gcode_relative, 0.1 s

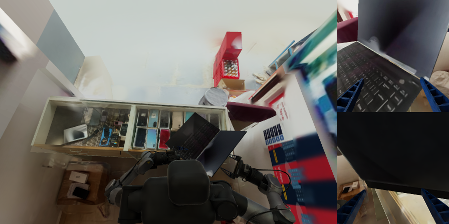R 182 -342 107, 50 86 -7, 87 -50 0, 93. L 229 -96 69, 9 -97 -22, -98 -5 -16, 91. Camera 67 53 1156, 42 -3 -91, -3 -100 2

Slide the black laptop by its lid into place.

T1 G91 G1 X0.0 Y0.0 Z0.0 A0.0 B0.0 C0.0 S91.7
T2 G91 G1 X-7.1 Y1.9 Z-1.9 A-0.3 B-1.0 C-0.3 S91.2
